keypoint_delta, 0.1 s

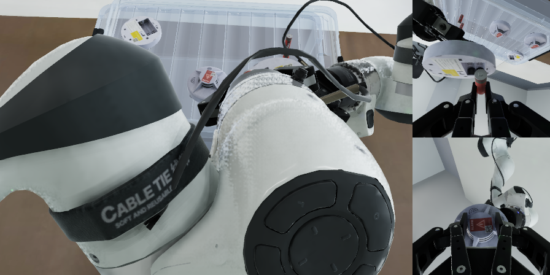R 94 456 315, -75 -44 -49, 59 -11 -80, 45. L 53 393 307, 1 64 77, -95 25 -20, 13. Camera 910, -1 87 50, 100 1 0

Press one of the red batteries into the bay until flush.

R500500500524495468476504533 L502513504513496504488503499
